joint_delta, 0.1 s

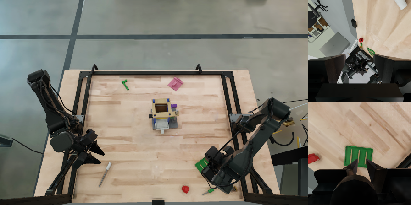R joints 53 96 63 -61 12 102, -194 -269 82, 18 13 -97, 65 -76 2, 20. L joints -60 39 19 -11 -28 -64, -182 265 163, -43 -79 -44, 74 -3 -67, 51. Camera -302 28 1027, 42 -1 -91, 0 -100 1

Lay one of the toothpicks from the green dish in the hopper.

R505511496514505518499 L500500500500500500501
